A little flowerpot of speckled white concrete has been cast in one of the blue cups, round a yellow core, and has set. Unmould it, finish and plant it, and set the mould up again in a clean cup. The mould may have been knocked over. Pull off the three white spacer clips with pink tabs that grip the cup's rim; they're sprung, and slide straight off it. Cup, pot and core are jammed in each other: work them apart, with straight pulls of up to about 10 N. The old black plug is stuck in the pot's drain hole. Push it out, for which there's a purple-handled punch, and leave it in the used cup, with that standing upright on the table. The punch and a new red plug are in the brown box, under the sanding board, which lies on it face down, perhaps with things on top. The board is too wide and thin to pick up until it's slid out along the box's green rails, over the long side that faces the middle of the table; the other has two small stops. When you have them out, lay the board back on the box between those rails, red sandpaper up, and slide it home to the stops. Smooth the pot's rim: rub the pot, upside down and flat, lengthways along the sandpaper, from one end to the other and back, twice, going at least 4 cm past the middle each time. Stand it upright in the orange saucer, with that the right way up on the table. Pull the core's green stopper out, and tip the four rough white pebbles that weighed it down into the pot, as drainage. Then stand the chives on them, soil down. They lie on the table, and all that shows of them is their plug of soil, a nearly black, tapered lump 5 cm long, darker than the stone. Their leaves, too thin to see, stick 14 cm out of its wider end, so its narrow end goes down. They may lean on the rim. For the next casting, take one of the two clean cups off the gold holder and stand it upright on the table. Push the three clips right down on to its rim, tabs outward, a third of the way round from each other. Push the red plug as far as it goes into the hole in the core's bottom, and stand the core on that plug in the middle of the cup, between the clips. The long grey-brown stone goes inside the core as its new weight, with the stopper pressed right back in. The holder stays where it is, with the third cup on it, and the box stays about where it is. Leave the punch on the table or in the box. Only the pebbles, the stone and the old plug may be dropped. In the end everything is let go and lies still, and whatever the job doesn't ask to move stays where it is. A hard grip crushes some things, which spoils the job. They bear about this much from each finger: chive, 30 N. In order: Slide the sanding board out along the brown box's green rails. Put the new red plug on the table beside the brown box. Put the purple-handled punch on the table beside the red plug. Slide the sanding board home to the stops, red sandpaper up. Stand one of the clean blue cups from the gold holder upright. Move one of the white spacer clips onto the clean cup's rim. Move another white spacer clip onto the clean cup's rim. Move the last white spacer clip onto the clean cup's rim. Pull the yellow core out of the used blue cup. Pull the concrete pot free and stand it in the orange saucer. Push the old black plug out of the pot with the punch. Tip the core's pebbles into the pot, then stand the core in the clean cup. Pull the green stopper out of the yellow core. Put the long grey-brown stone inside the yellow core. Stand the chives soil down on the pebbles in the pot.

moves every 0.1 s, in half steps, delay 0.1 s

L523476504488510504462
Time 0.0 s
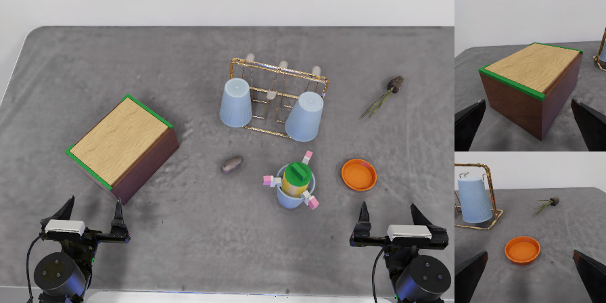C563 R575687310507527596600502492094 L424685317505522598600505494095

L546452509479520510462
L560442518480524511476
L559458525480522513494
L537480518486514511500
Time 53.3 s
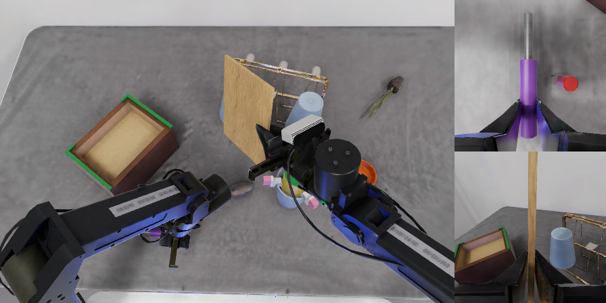C563 R508649337444526579583524551006 L460711303469595502509501600018

L490512504503502506490
L490512504503502506490
L488512504503502506490
L488508502501502508490
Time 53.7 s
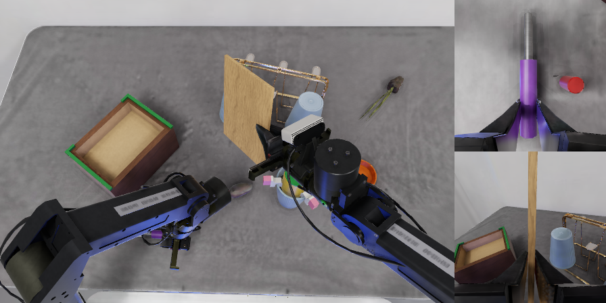C563 R508649337444526579583524551006 L460714303469595503509500600018

L488502502501502508490
L490500502503502506490
L490500502
L490500502
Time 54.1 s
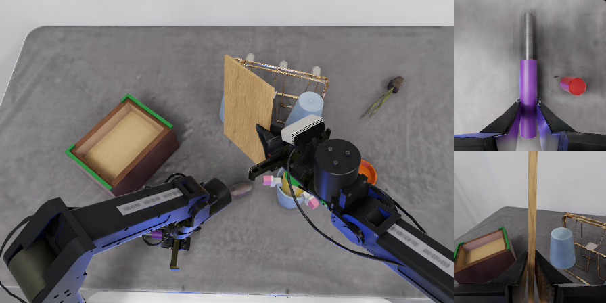C563 R508649337444526579583524551006 L459715303468595503510500600018

L494498501
L496498501
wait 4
L498498500500500500518
L498498500500500500518
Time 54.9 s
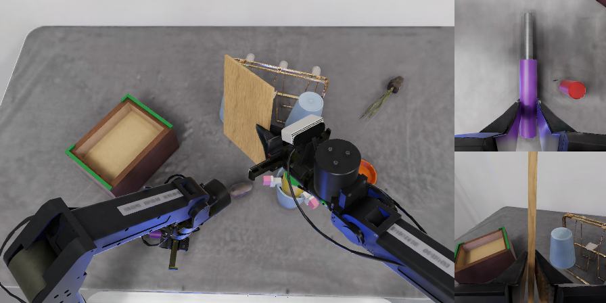C563 R508649337444526579583524551006 L459715304467594504510499599020

L500498500500500500514
hold
hold
hold
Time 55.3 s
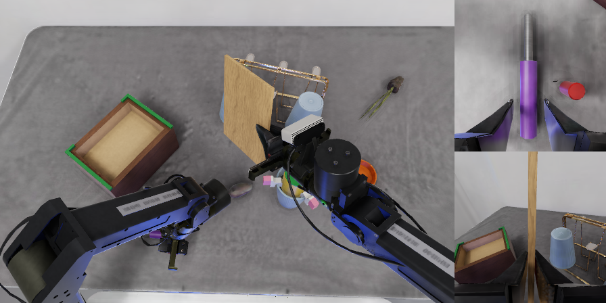C563 R508649337444526579583524551006 L458715304466594504510499599034

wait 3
L510472498
L520444497
L519446495
L507448503496504501500
L498440514494510499500
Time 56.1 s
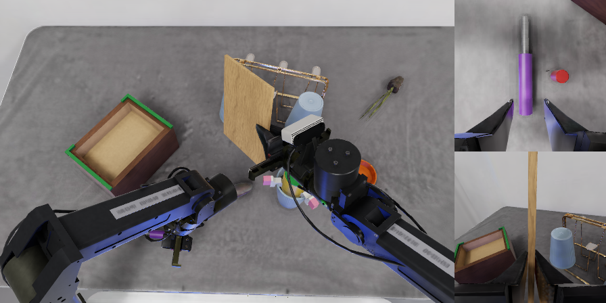C563 R508649337444526579583524551006 L462706304467594505511498599034

L497448517496510499500
L480464526496518499500
L464474540495526497500
L461474549497528496500
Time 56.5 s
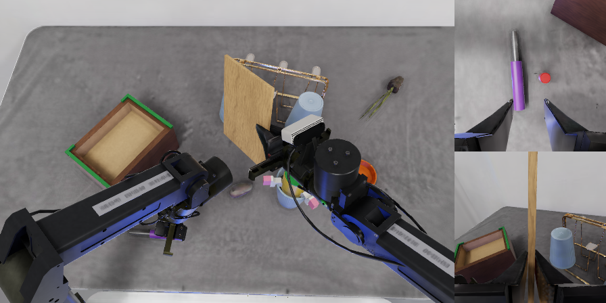C563 R508649337444526579583524551006 L459697309469595505519501598034

L464470553500532498500
L466466554500534498500
L470468550500530498500
R496478487513494490495 L474450553500534498500
